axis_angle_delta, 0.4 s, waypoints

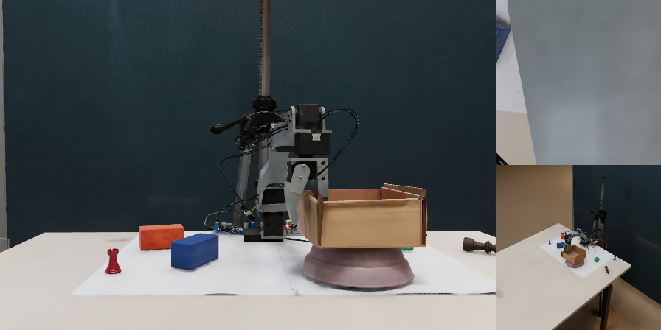R 173 21 69, 5 2 -100, -11 99 2, 17. Camera 635 -29 141, -100 -1 -5, -1 100 0

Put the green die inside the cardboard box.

position: -0.2 0.3 4.4; rotation: 0.17 -0.99 0.03 15.3; gripper: 1.8
